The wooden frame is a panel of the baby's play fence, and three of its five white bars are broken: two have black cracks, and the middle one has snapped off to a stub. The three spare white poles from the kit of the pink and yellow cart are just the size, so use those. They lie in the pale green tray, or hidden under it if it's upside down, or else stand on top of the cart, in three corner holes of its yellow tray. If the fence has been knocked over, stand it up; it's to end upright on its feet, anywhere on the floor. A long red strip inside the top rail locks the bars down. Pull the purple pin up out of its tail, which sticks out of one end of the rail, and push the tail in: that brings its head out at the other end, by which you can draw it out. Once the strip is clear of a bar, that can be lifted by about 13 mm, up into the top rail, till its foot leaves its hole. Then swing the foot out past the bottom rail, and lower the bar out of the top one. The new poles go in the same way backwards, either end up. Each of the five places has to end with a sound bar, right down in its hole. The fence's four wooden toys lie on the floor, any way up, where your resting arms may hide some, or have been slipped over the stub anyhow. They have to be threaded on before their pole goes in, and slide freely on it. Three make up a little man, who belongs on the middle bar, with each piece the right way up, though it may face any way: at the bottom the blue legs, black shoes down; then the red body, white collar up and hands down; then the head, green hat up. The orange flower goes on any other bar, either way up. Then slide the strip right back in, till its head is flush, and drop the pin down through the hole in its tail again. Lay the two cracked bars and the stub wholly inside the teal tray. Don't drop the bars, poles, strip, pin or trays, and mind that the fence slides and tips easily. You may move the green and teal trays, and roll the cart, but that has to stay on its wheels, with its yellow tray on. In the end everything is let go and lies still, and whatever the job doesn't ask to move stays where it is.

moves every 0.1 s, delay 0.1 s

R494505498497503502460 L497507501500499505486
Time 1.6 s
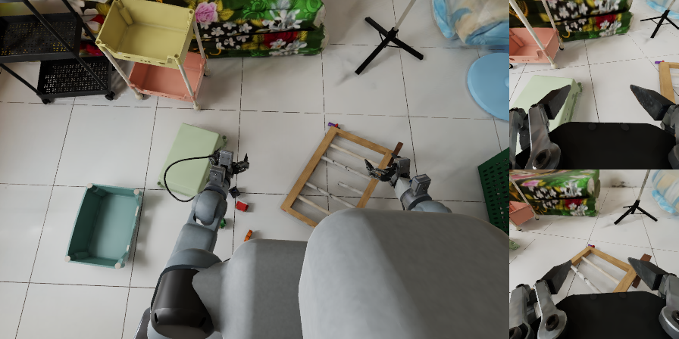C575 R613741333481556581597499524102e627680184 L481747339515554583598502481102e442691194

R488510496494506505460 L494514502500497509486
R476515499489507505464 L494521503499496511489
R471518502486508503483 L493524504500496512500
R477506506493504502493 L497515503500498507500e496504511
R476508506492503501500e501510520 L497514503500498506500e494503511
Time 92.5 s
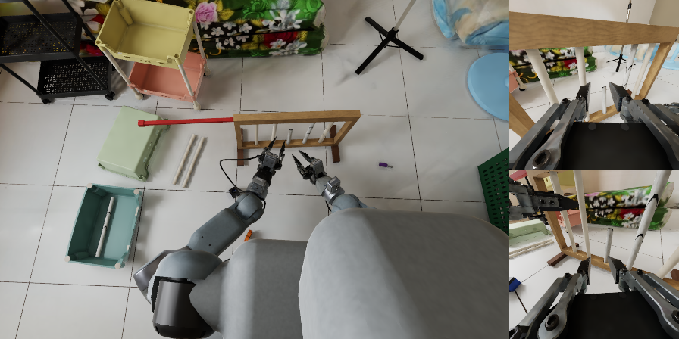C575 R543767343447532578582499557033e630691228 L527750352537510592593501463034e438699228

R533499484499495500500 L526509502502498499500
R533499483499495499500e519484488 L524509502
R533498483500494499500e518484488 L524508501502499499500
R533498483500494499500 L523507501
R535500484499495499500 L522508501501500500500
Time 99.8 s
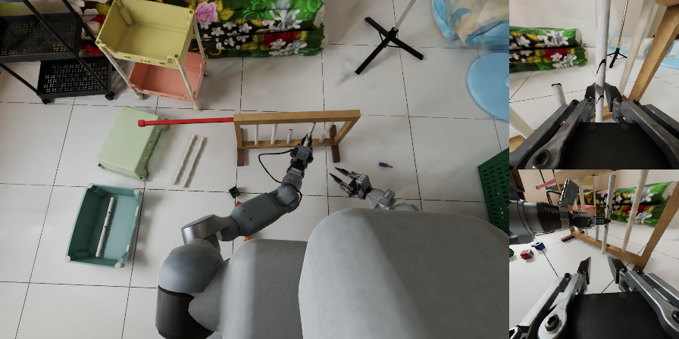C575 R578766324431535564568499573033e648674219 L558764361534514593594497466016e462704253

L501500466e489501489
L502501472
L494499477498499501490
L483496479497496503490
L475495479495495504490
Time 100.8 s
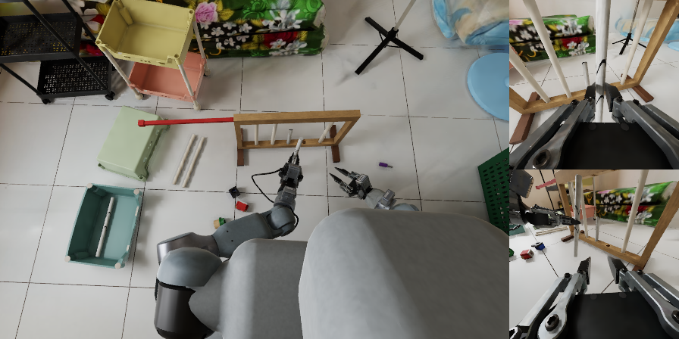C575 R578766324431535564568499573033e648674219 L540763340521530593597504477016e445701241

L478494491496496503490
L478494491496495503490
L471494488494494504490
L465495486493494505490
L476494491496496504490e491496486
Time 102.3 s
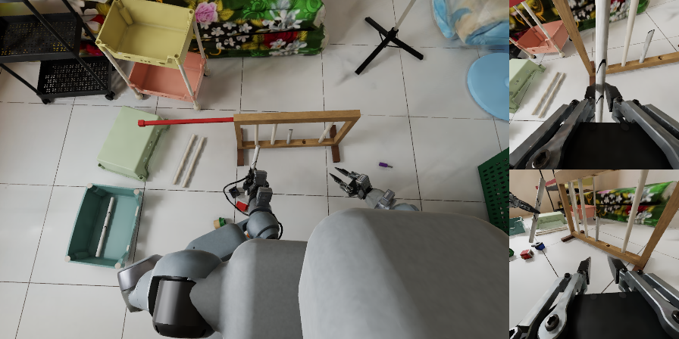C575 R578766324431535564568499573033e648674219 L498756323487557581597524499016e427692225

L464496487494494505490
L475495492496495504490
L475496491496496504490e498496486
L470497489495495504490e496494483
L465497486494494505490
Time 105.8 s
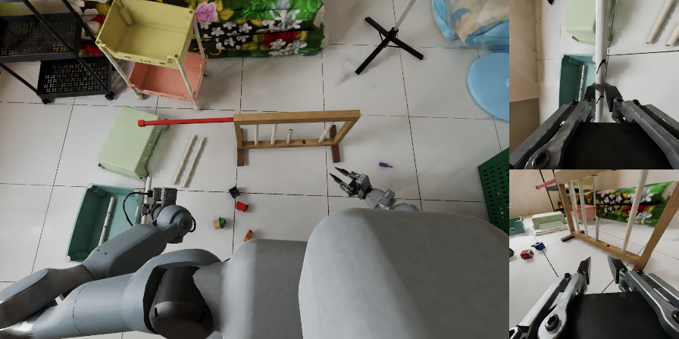C575 R578766324431535564568499573033e648674219 L396759288438572531577563507016e392645220

L467505490496498503490
L461506490496498503490
L472504493498499502490
L471503493497499503490
L467505491496499503490
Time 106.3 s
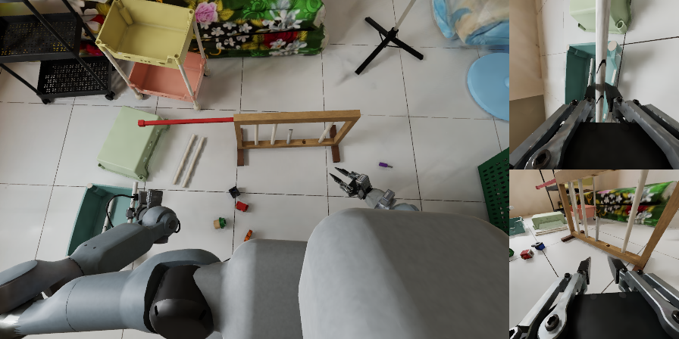C575 R578766324431535564568499573033e648674219 L383761284435572526575566505016e390638225

L460505490496499504490
L471504492497499503490
L472504492497499502490
L468505490497499502490
L460505489496498504490
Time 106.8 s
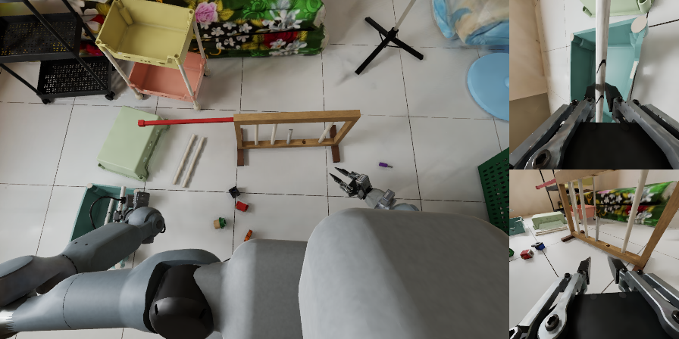C575 R578766324431535564568499573033e648674219 L369764280433571521573568501016e389635227

L472504492497499503490
L477512494496500499490
L477522494494500496490
L473521493494500497490
L483526496495500495490
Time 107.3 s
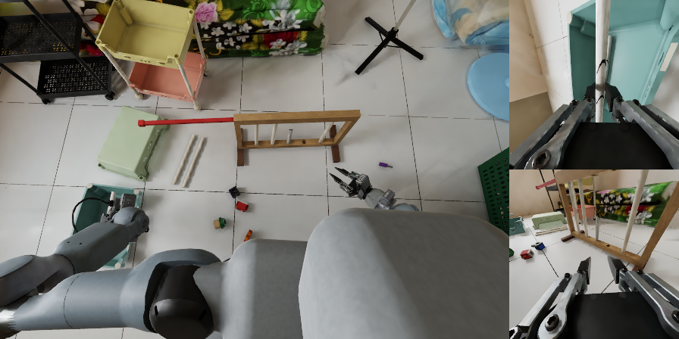C575 R578766324431535564568499573033e648674219 L356771276434574514574567495016e389636227

L492532498494501492490
L496534499494501491490e504519506
L493518501497500495490e502509509
L494515502497501497490
L497519501497501496490
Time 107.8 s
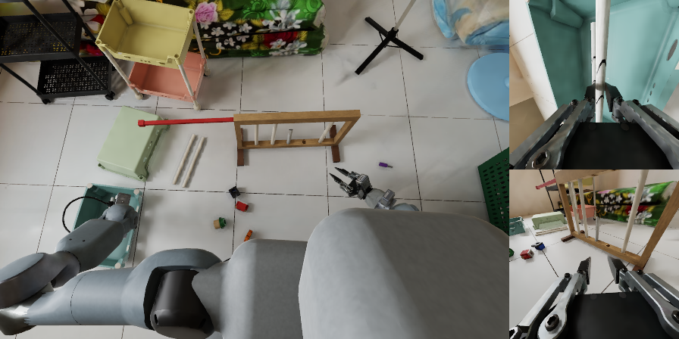C575 R578766324431535564568499573033e648674219 L354784276445583509582556488016e391643228

L498520499497500496490
L496514499498500497490
L496511501499500498490e501505509
L496507500e500502510
L497506501
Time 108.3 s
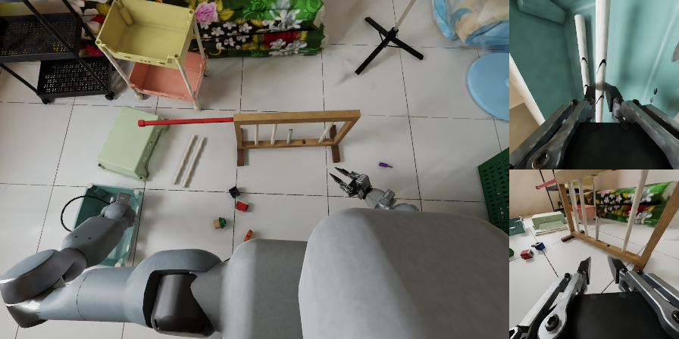C575 R578766324431535564568499573033e648674219 L354793275450587506585550485016e393649229

L497506501
L499508501
L499508501
L499507501e501504507
L499504501e500500509
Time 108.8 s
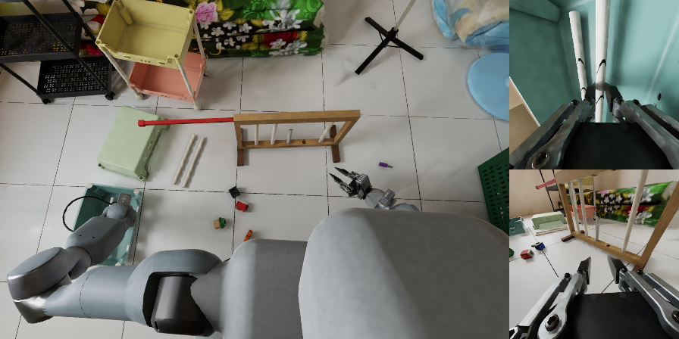C575 R578766324431535564568499573033e648674219 L354796275450587506585550485016e393651231

L497500501
L495498502
L496499501500500500514
L497499501500500500512
L497499502500500501510
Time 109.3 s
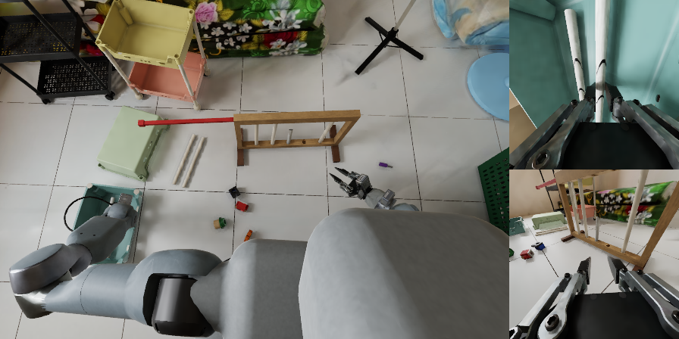C575 R578766324431535564568499573033e648674219 L354797275451587505586549485020e393651233

L497499502
L498499501
hold
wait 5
R487497499497499504500 L504492500
R473495498495499508500 L508483501
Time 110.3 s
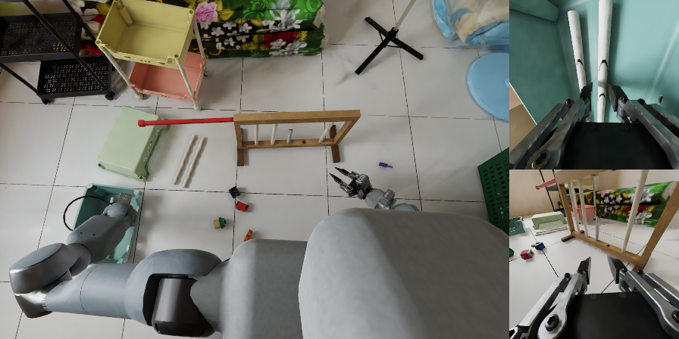C575 R578767324431535564568500573033e647675219 L353796276450586505585550485026e393650233

R462492499495499510500 L507479506499502497508
R459492498494499511500 L504480510499503495508
R471494499496499508500 L500486508500502497506
R474494499497499507500e489511497 L498484513499503495500
R473494499496499507500e488512496 L499479519498505491500
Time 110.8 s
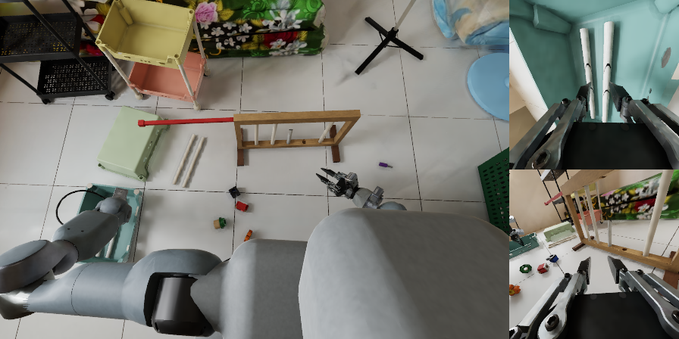C575 R563764323425530560566517573033e644679220 L355788279455589506587545481034e390641235

R473494500496500507500 L491473525499505494500e495473512
R475494500496500507500 L496475525500505493500
R475494499496500508500 L503478525499506491500
R473493499497500508500 L501475531500506491500
R482496499498499504500 L500484521501503495500
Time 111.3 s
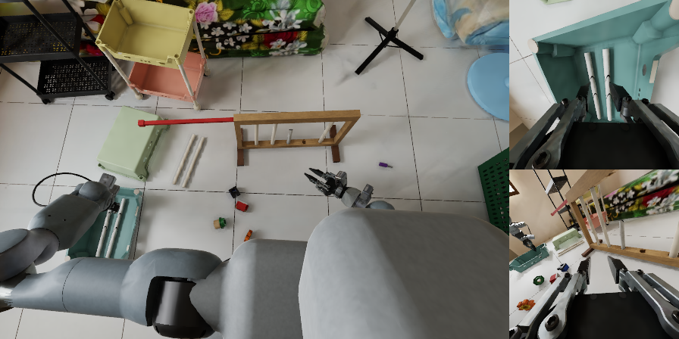C575 R551762323422524558563531572033e639684219 L356777290471595507591530471034e388631239

R483497499497499504500 L505487521502502496500
R480494501497500506500 L516489524502504493500
R473493499497499507500 L518485533504505491500
R483497499498499504500 L509489523503503495500
R485497500498500504500 L511493520503502496500
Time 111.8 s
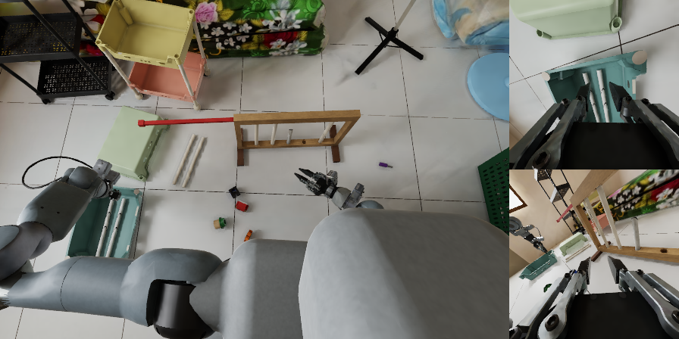C575 R541760322420520556559540570033e635688220 L361771301482598511592520465034e388629240

R483497500497500506500 L521496522504502494500
R476496498496499507500 L528496529505503493500
R486499499497500503500 L519497519503502496500
R487498500498500503500 L521499518504501496500
R482496500497500505500 L526501520505501495500
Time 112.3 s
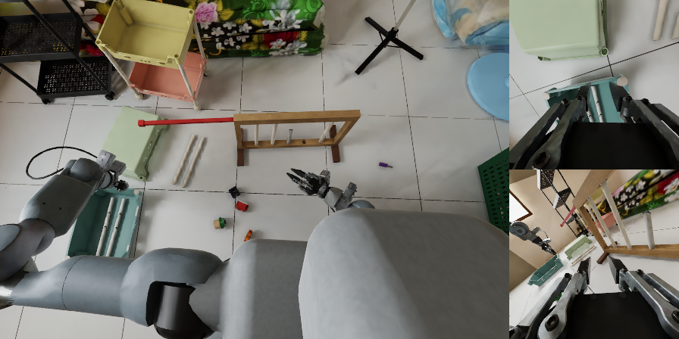C575 R534759322418516555555548568033e631691221 L370769311490598517592515463034e388631240

R476495499497499507500 L534502525505502494500
R486497499498499504500 L522501517503501496500
R488499500498500503500 L522502516504501496500
R485498500497500504500e488507498 L526504518505501496500
R480496499497500506500 L534505522506501495500
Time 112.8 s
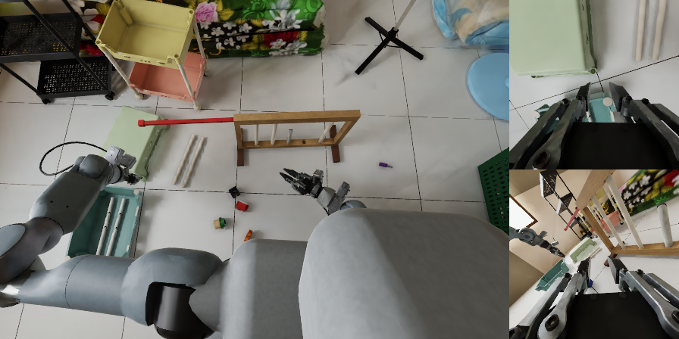C575 R526757322417512554551556566033e627693221 L382771319498597523592511462034e389635240

R489498500498500504500 L523502515504500497500
R490500499498500503500 L522503515504500497500
R487499500497500504500 L527505518505500497500
R481496499497500505500 L535507521506500495500
R488498499498500503500 L523503514504500497500
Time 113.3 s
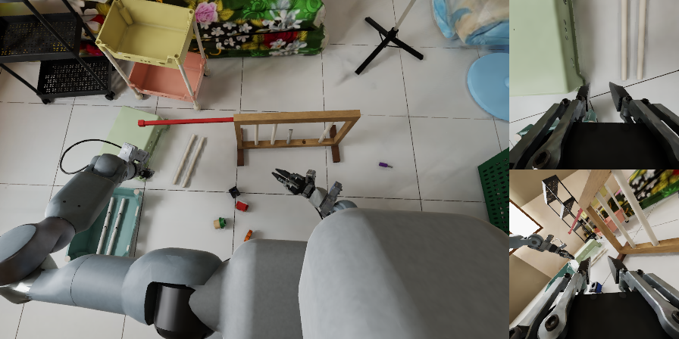C575 R519756322416508553546562563033e621697221 L395774327503595531592509463034e390640241

R489499499498500503500 L521504514504500498500e502507506
R488499500498500503500 L527506518505499497500e504511507
R483497499498499504500 L536509519505500495500
R489498500498499503500 L523505512503500497500
R490499500498500503500 L520505513504499498500
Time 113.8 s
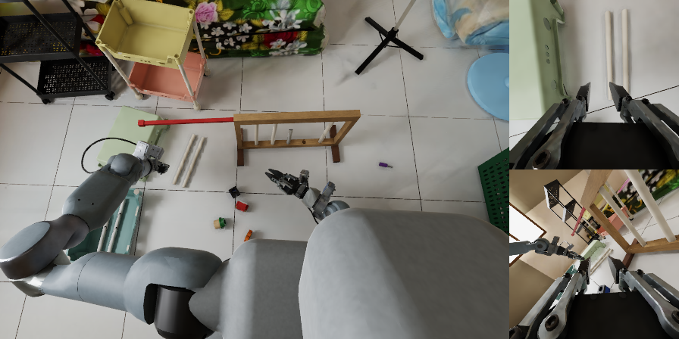C575 R512755322415505553542567561033e617699222 L408777334508592537593506464034e392647243

R488498500498500504500 L525507518505499498500
R484497499498500504500 L535509520505499496500
R490499499 L521504514504499497500
R492499500498500502500 L518504515504499498500
R492499500498499503500 L520506517504498498500
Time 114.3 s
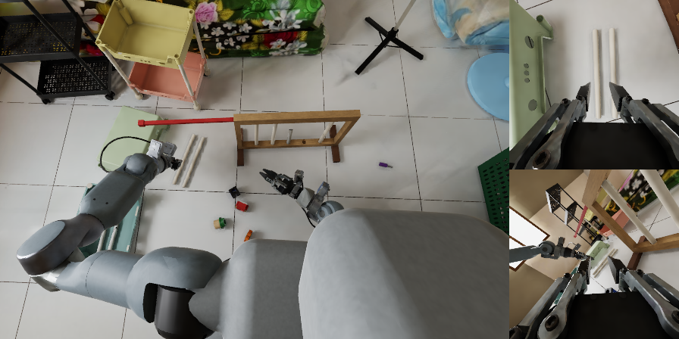C575 R507754322415502553538571559033e613700222 L419781341511589544594506466034e396655244

R490498499499499503500 L526507517504499497500
R493499500 L518504515504499498500
R495500500 L509501511503499499500
R495499500499500501500 L508502508
R494499500 L507501509502499499500e502503506
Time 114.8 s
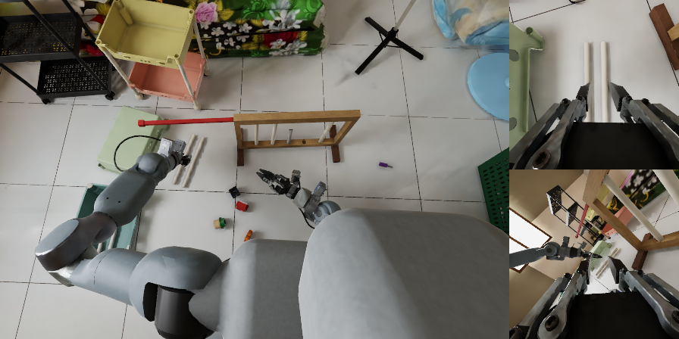C575 R504753321415500552536573558033e611701223 L428784347513587548595504468034e399661246

R494499500499500502500 L509502508e502502506
R495499500 L507502506501499499500
R496500500 L507502506
R496499500499500501500 L506502506502499499500
R495499500 L505501506
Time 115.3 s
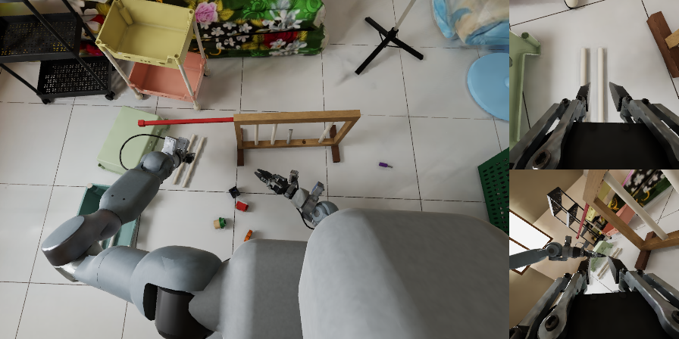C575 R502753321415499553534575557033e610702223 L432785350513585550595503469034e400663248

R495499500 L505502504
R497500500 L503501503
hold
hold
hold
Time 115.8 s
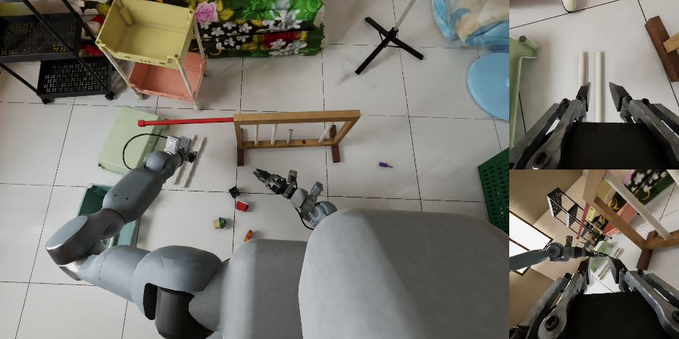C575 R501753321415499553534576556033e609702223 L434785351513585551595503470034e402665248

L500511503
L502521505
L503516503
L500514503
L499514506
L502516504
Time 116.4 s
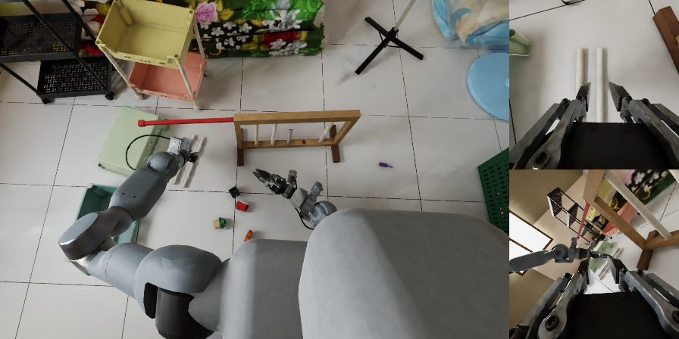C575 R501753321415499553534575556033e609702223 L434792353513585551595504470034e405669251

L501509503
L500507503
L501507503
L501508502
L500505502
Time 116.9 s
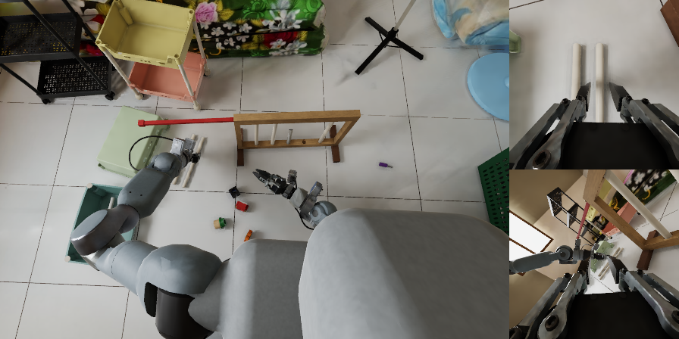C575 R501753321415499553534575556033e609702223 L435798354513585551595503470034e409673253

L500504502
L501505502
L502507502
L501506502
L501502502501501499467
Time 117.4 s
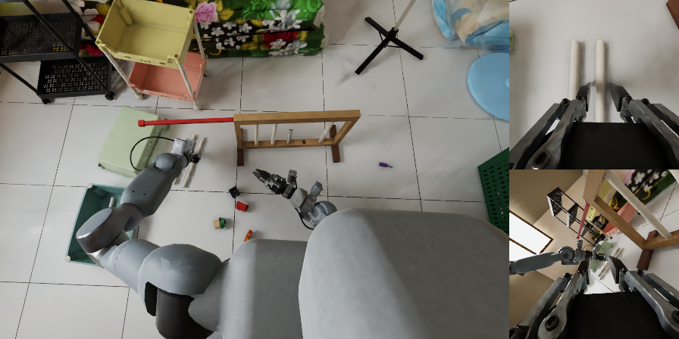C575 R501753321415499553534575556033e609702223 L435800355513585551595503470034e410675254

L500501500501501499467
L500501499500500500477
L500500499500500500486
L501500499500500500486
L501500499500500500486
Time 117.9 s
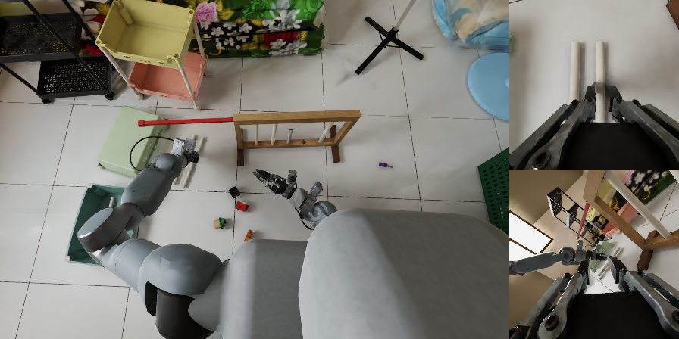C575 R501753321415499553534575556033e609702223 L435801356514584552595503469015e410675254

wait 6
L499488500
L499475499
L504469499501502499490
L512472495502504498490
L520478487503507496490
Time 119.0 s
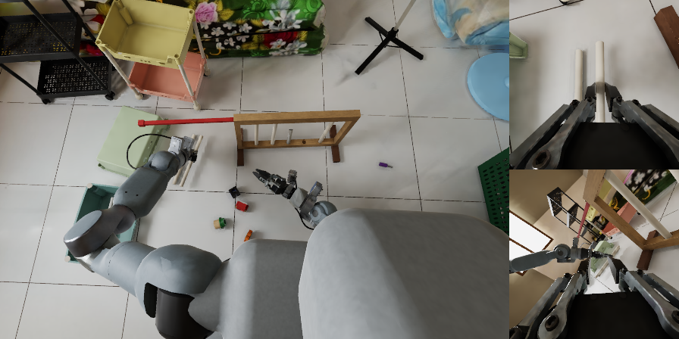C575 R501753321415499553534575556033e609702223 L435792354515584552595503468015e406670251

L524481483504509495490
L534476477505513494490
L542470473506516492490
L548467473505517491490
L548467476505517490490
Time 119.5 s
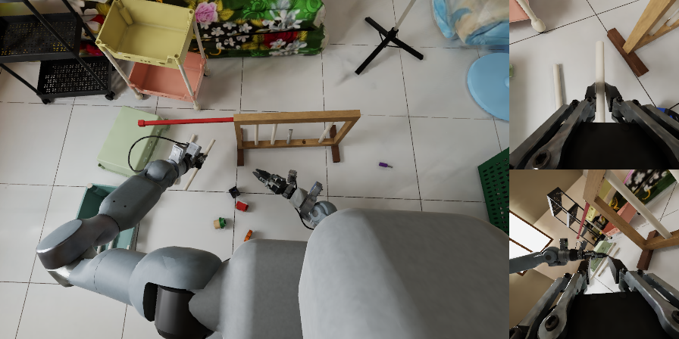C575 R501753321415499553534575556033e609702223 L450779345534577554586497449015e399660245

L550464483505517489490
L548464486504517490490
L549463493504516489490e500501499
L550461498505516488490e504508501
L551463502506514488490
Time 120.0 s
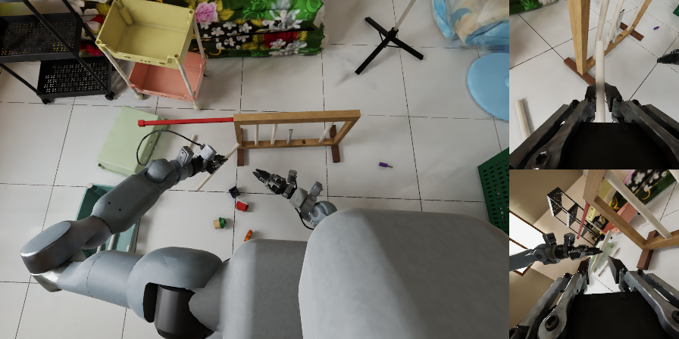C575 R501753321415499553534575556033e609702223 L475762337563564543565486425015e396656244

L551465504506514488490
L545470505506511489490
L534478506505508491490
L526485503504507493490
L521487504504505495490
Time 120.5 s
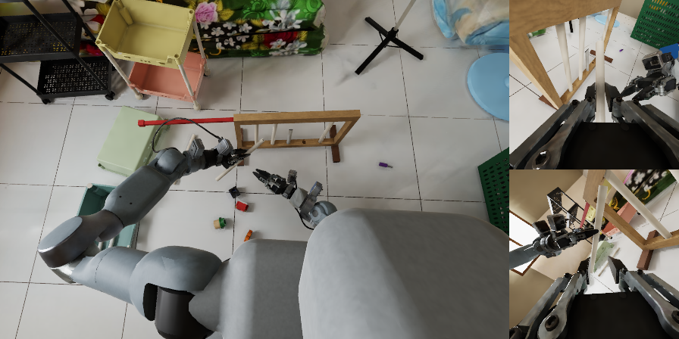C575 R501753321415499553534575556033e609702223 L497748337582547533546483413015e400662247

L513493503503503497490
L512494502502503497490
L512494501502502497490
L512493502502502497490
L510495501502502498490
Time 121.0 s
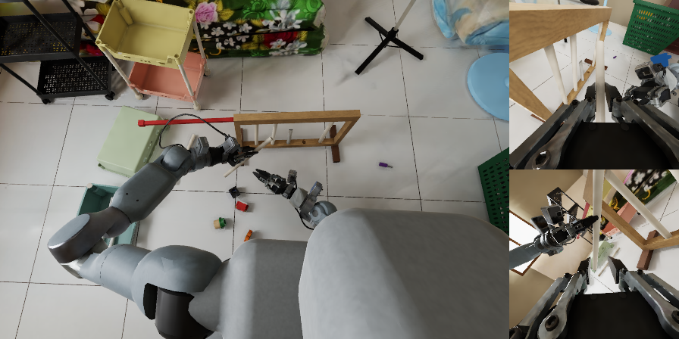C575 R501753321415499553534575556033e609702223 L504745338586541531540483410015e402665249

L508495502502502498490
L507496502502502498490
L508496502502502498490
L508496501
L506497501
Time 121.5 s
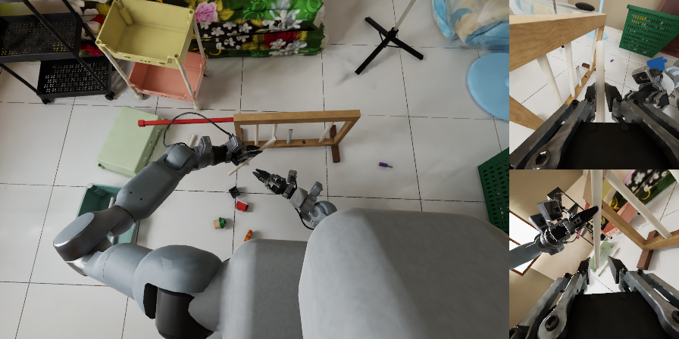C575 R501753321415499553534575556033e609702223 L508743338588538529537484408015e404667250

L503498501e503505498
L502499501e503505498
L501498500
L501499500
hold
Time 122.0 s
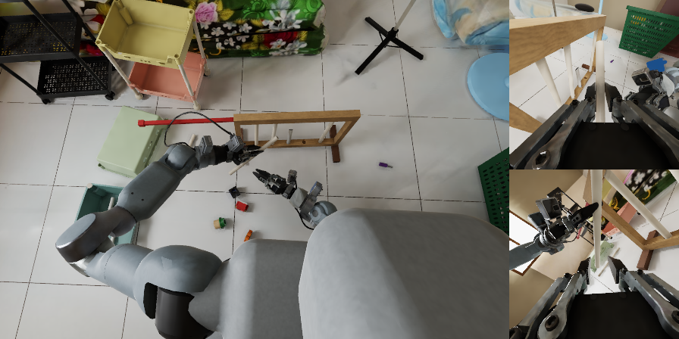C575 R501753321415499553534575556033e608702223 L509742338588537529537485408015e404668250

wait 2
R491500505500500501500
R483500510
R479498512
R483499510499499500500
R487500508
R492500506
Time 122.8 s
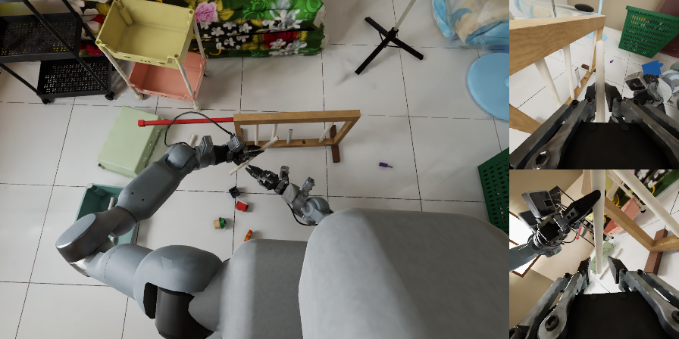C575 R493752326415498552532576556033e603704227 L509742338588537529536485408015e404668250

R493500505
R493501504
R493500504e500500510
R493500504e501499511
R494500503
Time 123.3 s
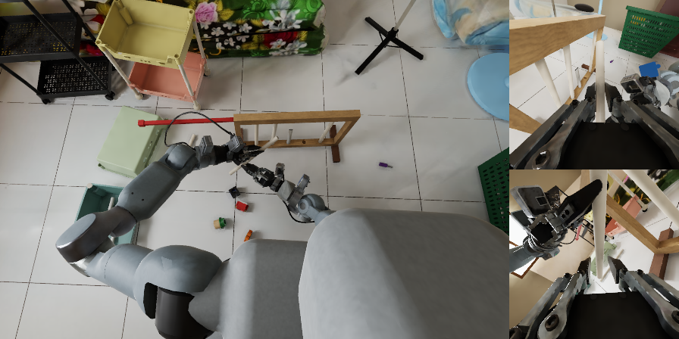C575 R489752328415498552532577556033e601704231 L509742338588537529537485408015e404668250

R495501504
R496500503
R498499502500500500467
R500500501500500500467
R500500500500500500478
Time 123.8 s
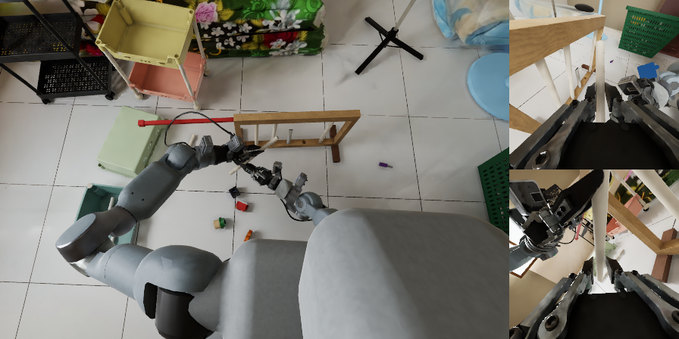C575 R488752330415499552532576556019e600704233 L509742338588537529536485408015e404668250

R500499500500500500486
R500499500500500500486
R500500500500500500486
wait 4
L500500500500501499520
L500500500500501499520
L500500500500500500517
L501500500500500500506
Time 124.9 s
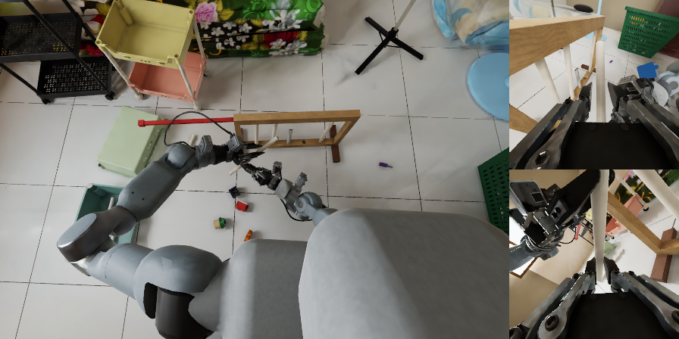C575 R487753330414499552533576556015e600704233 L509742338589537528536484408031e404668250

hold
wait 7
L488495496
L477489493
L469489487502501502500
L472491480503504502500
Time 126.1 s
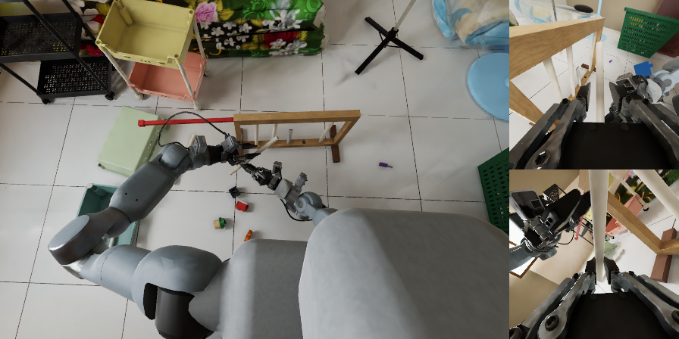C575 R487752330414499552533576556015e600704233 L503740336589537528535485408034e402665248

L484495484501503501500
Re505498506 L488500481502504503540
Re506498507 L488502471504508504540
L486504469504508505535
L489506468503508505516
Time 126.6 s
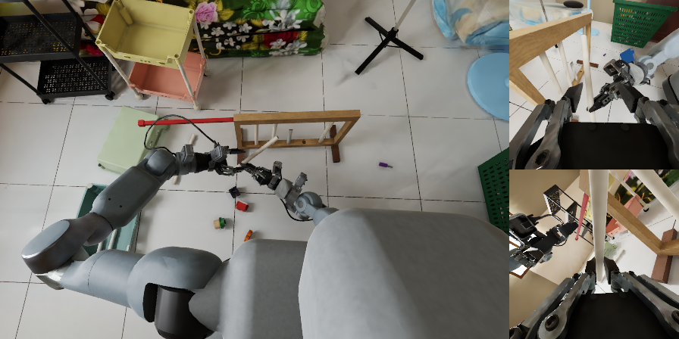C575 R487752330415498552532577556015e601704235 L494739326589541522527492404068e396655244

L491507465503510505506
L490509463503511505500
L493512464502511505500
L496515464501511505500
Re505498506 L498515465501511505500e500501494
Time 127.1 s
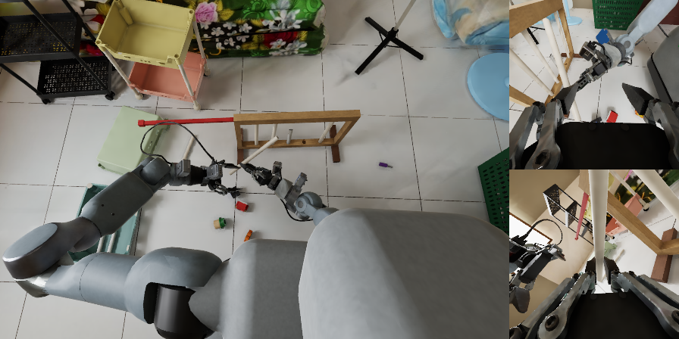C575 R487752330414499552532576556015e602704235 L489744309587548508509499400078e393649242

Re506498507 L500517467500511505500e501505495
L503519470500510504500
L505520471500510504500
R498498495499501500490 L505522471500510504500
R497497490498501500490 L506523473500510504500
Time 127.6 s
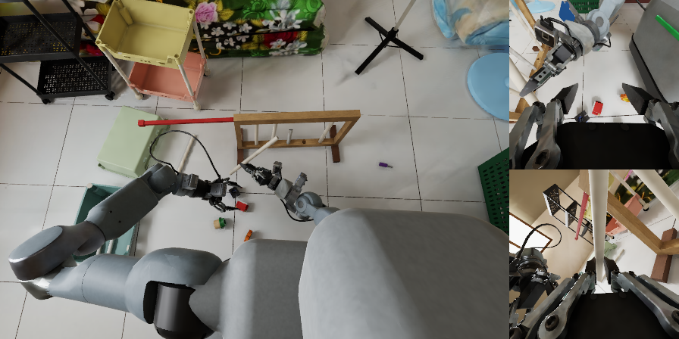C575 R488752330415499552533576555015e603703236 L489754293582556492490500401078e394651241

R495495485497501500490 L506524473500510504500
R496497489 L503514485500506502500
R495496489498500501490 L502514485500505502500
R495497488498501500490 L501521481502508504500
R495496486497501500490e507498493 L504525473502510504500
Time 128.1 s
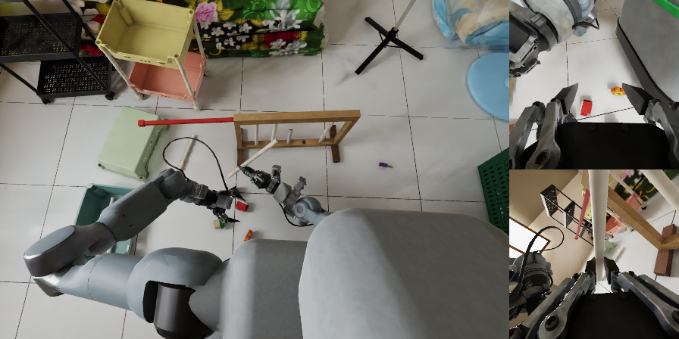C575 R486751326416501554535578552015e605703232 L490765282576562480475500403078e396657241

R495495486e507498495 L503524474502509504500
R495495488498500500490 L501522477502508504500
R496497490 L501519480502506503500
R496497491499500501490 L501515483502505502500
R498499494 L500509488501503501500
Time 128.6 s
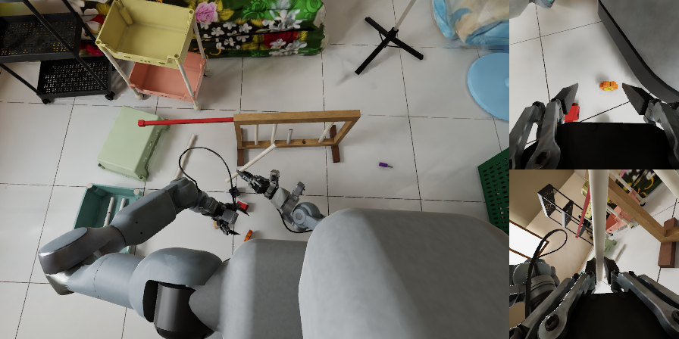C575 R485750321417503555536580549015e607703230 L491776271568568473461502408078e399662241

R498499494499501500490 L501507490500503501500
R497498494 L500508491501503501500e503506495
R497497492498500500490 L500507491501502501500e503505495
R498498494 L499505493500502501500
R498498494 L500505494
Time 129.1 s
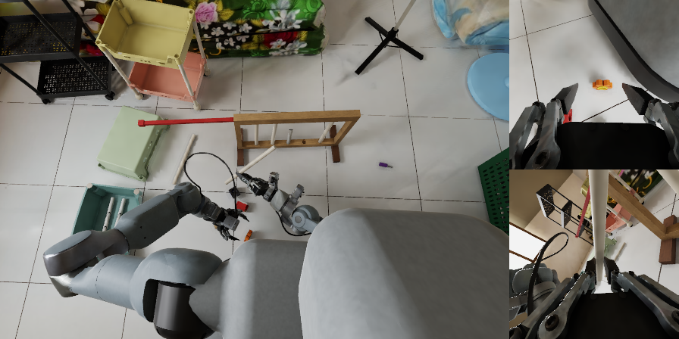C575 R484749319417505556536580547015e608702228 L490780267565570470456502410078e400664240

R497499494 L501505494501502501500
R498499494 L500505494
R498499495499501500490 L501504494501501500500
R499499497 L501502496
R498499497e502499503 L501500497
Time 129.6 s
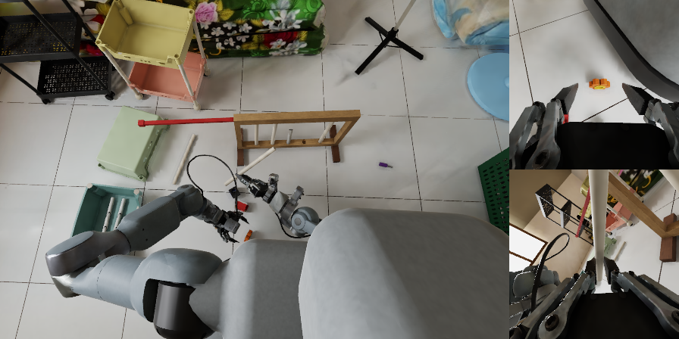C575 R484749318418505557537581546015e608702227 L490782265563572470454503411078e400665240

R499499498e502499504 L501499498
R499499499 L501499498
hold
hold
hold
hold
